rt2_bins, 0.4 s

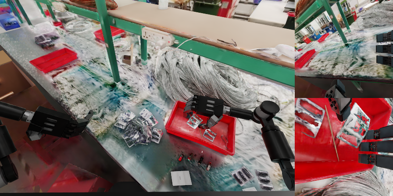R 515 -281 76, 10 -6 -99, -85 -53 -6, 48, tips -111 -58 136, -121 -126 130, -90 -137 133, -64 -153 127. L 464 420 197, 89 31 -35, 31 -95 -5, 114, tips -111 41 144, -161 174 130, -136 197 129, -109 215 122. Base. Camera 41 -2 768, 70 1 -72, 0 -100 -1

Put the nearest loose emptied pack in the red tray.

0 131 126 83 128 128 127 150 128 128 128 128 128 128 128 128 128 128 128 128 128 128 128 128 128 128 0 128 128 128 128 128 128 128 128 128 128 128 128 128 128 128
